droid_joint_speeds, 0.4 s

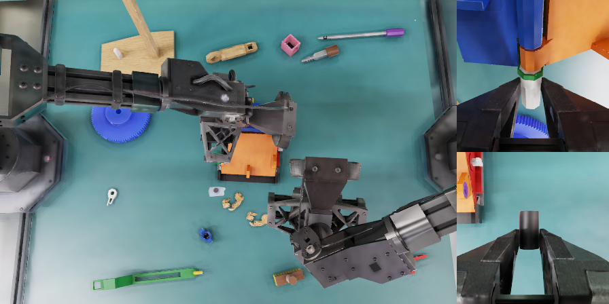R joints 28 20 13 -27 82 129, -67 -123 89, 57 -8 -82, -8 -100 5, 15. L joints 4 27 2 10 75 5, 61 56 68, 12 23 -97, -99 6 -11, 13. Camera -156 -7 792, 22 4 -97, 0 -100 -5

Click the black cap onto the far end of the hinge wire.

[-0.01, -0.15, 0.27, -0.33, -0.19, -0.52, 1.00, 0.00, 0.00, 0.00, 0.00, 0.00, 0.00, 1.00]
